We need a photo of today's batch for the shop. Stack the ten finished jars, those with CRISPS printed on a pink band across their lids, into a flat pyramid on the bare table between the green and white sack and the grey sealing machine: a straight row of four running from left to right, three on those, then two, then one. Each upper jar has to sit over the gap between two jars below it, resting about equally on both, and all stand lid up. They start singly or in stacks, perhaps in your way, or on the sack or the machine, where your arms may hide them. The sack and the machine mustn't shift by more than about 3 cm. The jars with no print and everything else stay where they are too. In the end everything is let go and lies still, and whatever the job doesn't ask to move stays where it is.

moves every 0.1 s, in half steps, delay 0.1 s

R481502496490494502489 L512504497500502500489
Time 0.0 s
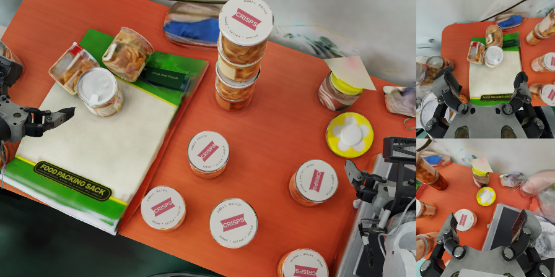C574 R578687293507561579600499492121e568678172 L428683323535560572590499457120e409671204

R460504495482488502489 L521506495499504502489
R450496498482484500493 L552516485497512503493
R450496498482484500500 L573524480495520503500
R450498498480484501500 L602534471489534507500
R450498498479484499500e538488548 L618538467486542510500
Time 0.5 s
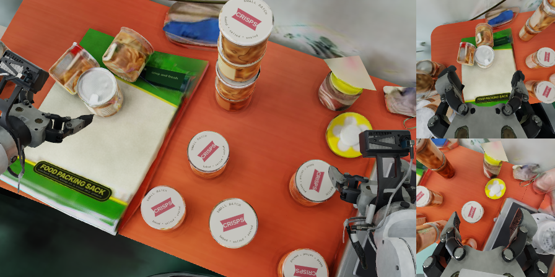C574 R567689291497575566600501504111e572677179 L442688319543564563583499444111e410672206

R452498499481484496500e547484550 L630536468486550512500
R456500498480484495500 L630536468487554513500
R463516499489490498500 L630536468489556515500
R481532498497496495500e552474504 L628536469490556517500e495480590
R480562495e527486485 L628536469492552516500e500476593
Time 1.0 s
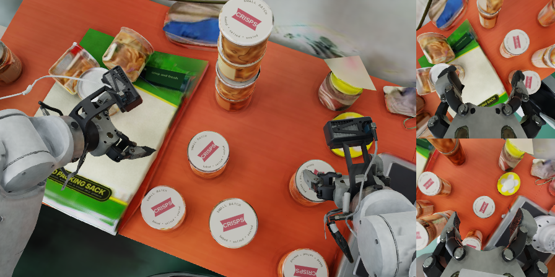C574 R556692290492582557599501513111e583672187 L475697310558576530548498412111e412670220

R491578496 L621536471494550518500
R496592493 L607530474495538514500
R498598492 L594522479498526509500
R498588492 L561516487499516506500e508482543
R499576494e497502488 L539510491499510502500e489478538
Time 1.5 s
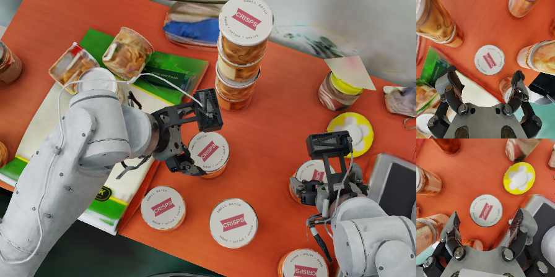C574 R555712290493582557599500513111e585672182 L500705303556582510521498402111e417667235

R497552497e501500494 L511506502
R501536494 L504502499
R501520498
R500516498 Le482488512
R500508498500500500460 Le479486515
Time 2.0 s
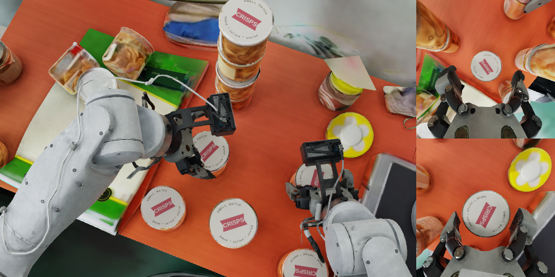C574 R555720290493582556599500513111e584672180 L501706303556583509519498402111e415665239

R498504499500500500460
R500502498500500500460
R500502498500500500460
R500492498500500500460
R500480498500500500460
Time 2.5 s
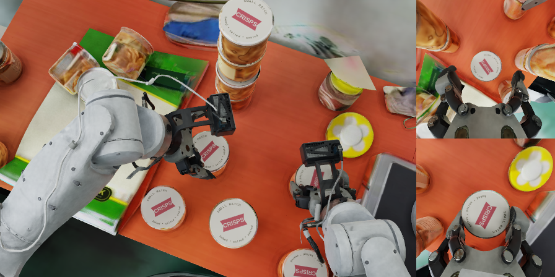C574 R555720290492583556599500513089e584672181 L501706303555583509519499402111e413663241

R499460502
R497444505 Le488490509
R481456513 Le486488512
R463478519
R440498523
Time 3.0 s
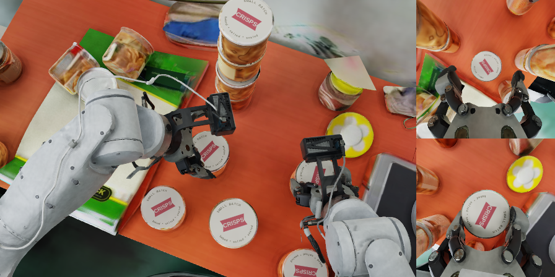C574 R551712291493583556599500513089e583672184 L501706303555583510519499402111e412662242

R430508525
R445508520
R464504513e490500525
R486500510e502498516
R493498506 Le493494506
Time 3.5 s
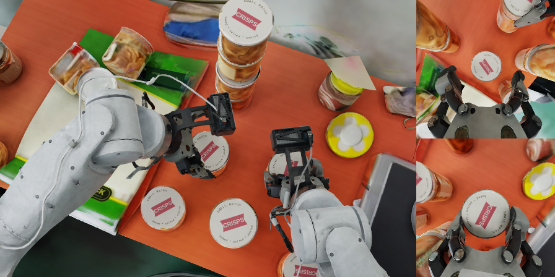C574 R540714294492583556599500513089e578674189 L501706303555583510519499402111e411662242

R501498504 Le493494506
hold
hold
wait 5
R501514498 L504518501
R501530498 L506536501
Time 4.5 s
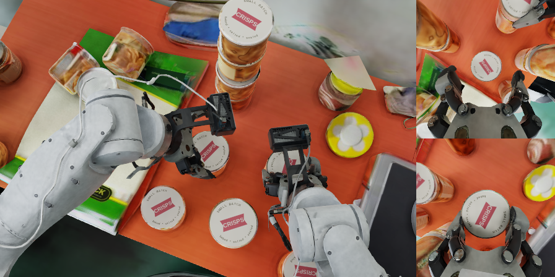C574 R540714296493582557599500513089e578674190 L501706304555583510519499402111e411661242

R501536494 L503558497
R499532494 L503568495
R497520497 L501558494
R497512497 L501540494
R495506497498498500521 L499524496
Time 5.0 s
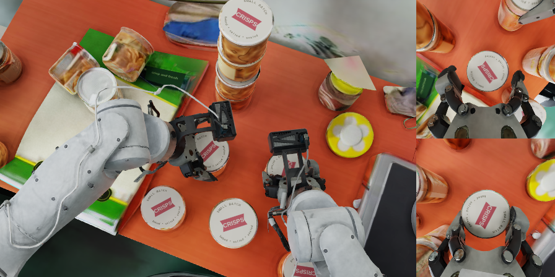C574 R541720295493582556599500513089e577675189 L502718304555583510519499402111e413663241

R495504497498498500521 L499518494
R495502497498500500519 L501510494500500502460
L501508494500500502460
R498492492 L501504496500500500460
R501482485 L499504496498500500460
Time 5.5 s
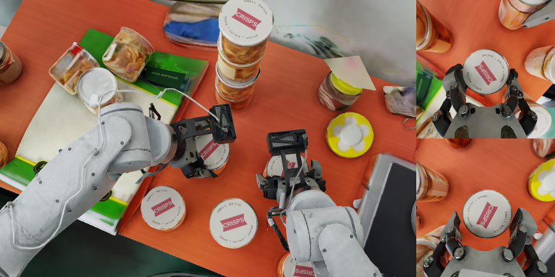C574 R540719294493583556599500513109e578674189 L502720304555583511519500402089e413663241

R505462480 L499498496498500500460
R509450477 L499490496500500500460
R518434508502496500500 L500472498
R525428537502492501500 L500458500
R539412569506488501500e537468567 L506458501500502500490
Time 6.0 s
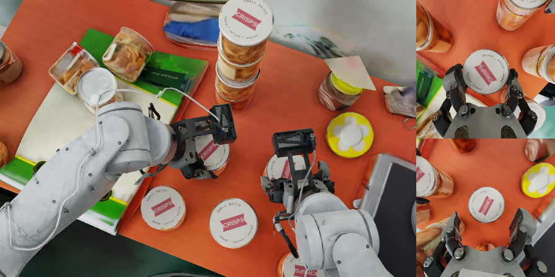C574 R542708293491583555599501515109e581673190 L502717303555583510519499402089e413663241

R545406584506484501500e542458578 L515464503500506500490
R554404594508482498500 L533482498502510500490
R550404595508482500500 L548496493501514498490
R539402593506480501500 L554508487500516498490
R527398592507478502500e521432587 L553508489500514500490
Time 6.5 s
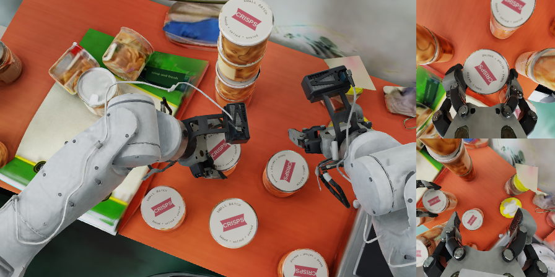C574 R552684316479580556594500534109e588661211 L510713301556583505510499401089e417662244

R505390587509476502500e517422586 L539506493500510500490
R495388581508476500500 L526502496
R465388568507476502500 L510500500
R446390558507474504500 L506498499
R425394545507474504500e481420566
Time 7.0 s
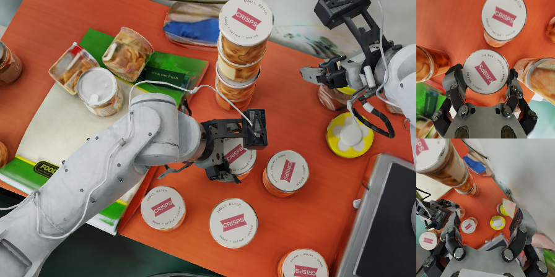C574 R549659333465576555585500553109e587646230 L515714300556583502506499400089e422662246

R416400535505476503500e481416558
R408410528506478501500
R403416526505480503500 Le494492510
R408444520503484503500 Le492490510
R416464518502486501500e466448529
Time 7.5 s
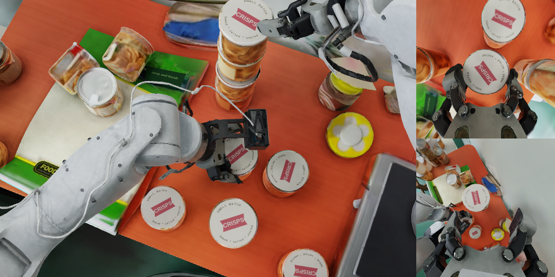C574 R524635342451571551572500569109e578629244 L516713300556583502506499400089e421661247

R439508513500490500500e485472514
R463536509501494498500
R482548502
R489542498498496500500
R498522499
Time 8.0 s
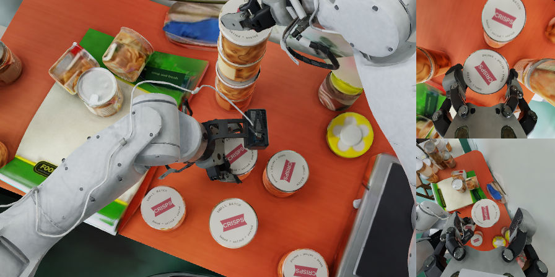C574 R514639344448570549568499573109e574625246 L516713300556583502506499400089e421661247

R500512498e508496498
R500506498e508494498
R504504499
hold
hold
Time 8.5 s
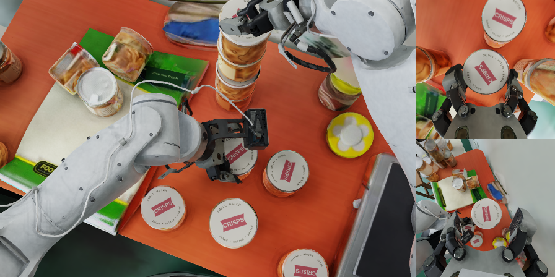C574 R514641344448570548568500574109e575627246 L516713300556583502506499400089e421661247

hold
R504522499 L508514500
R503540497 L518528498
R503564495 L517532494
R501572496 L513526495
R501560496 L505518497
R501544496 L501512498
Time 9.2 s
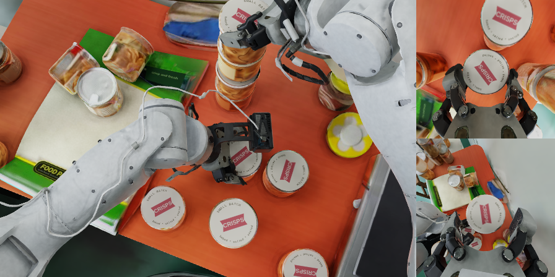C574 R515653344448570548568500573109e576631244 L518719300556583502506499400089e424661247

R500524498 L501506498500502500521
R500516498 L501504496500502502521
R500510500500500500460 L501502498500500502518
R502508500500500500460
R502506500500500500460 L500494498
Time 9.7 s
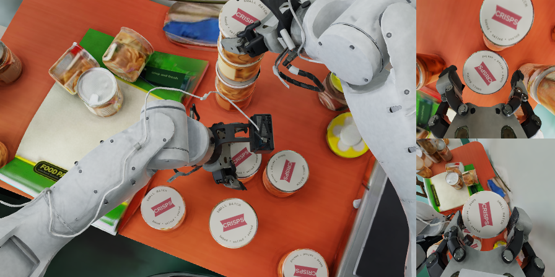C574 R514656344448570548568500574093e576633243 L519719300556583502506499400108e424661247

R501504498500498500460 L500482498
R501492498500498498460 L496464499e486490510
R502480500498500499460 L491452504e482488512
R501462496 L461462507
R500448490 L438472507500498500500
